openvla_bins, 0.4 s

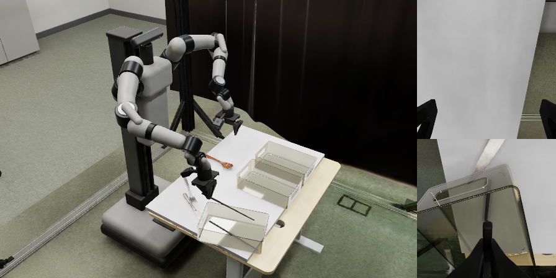R 1 224 1604, 15 88 46, 57 -45 68, 6. L 96 -42 2028, 1 83 56, -84 -30 46, 89. Camera 1239, 0 -83 -56

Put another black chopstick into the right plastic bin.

146 169 125 127 134 130 0 128 128 128 128 128 128 252
